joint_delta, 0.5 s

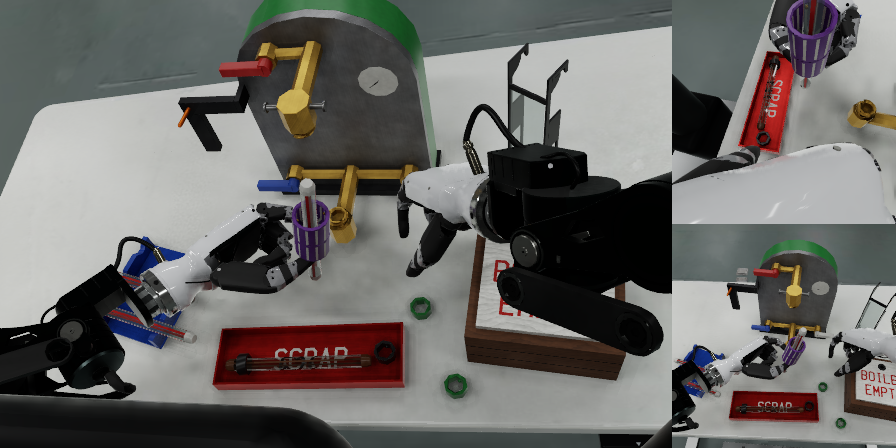R joints 103 -49 -34 118 -52 -12 -17, 345 -113 144, -22 67 -71, 97 24 -7, 40, tips -42 120 189, -44 178 205, -49 122 152, -69 128 142, -89 134 133. L joints -29 29 -23 -102 54 19 0, 348 -11 142, 2 -100 2, 100 2 0, 13, tips 37 103 197, 40 153 209, 44 111 154, 66 116 149, 87 119 142. Camera 6 -209 714, 53 25 -81, 13 -97 -22

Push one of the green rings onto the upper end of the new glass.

R490556466489409480457497t500499500m500500500 L464533510502511469541487t500500500i500500500
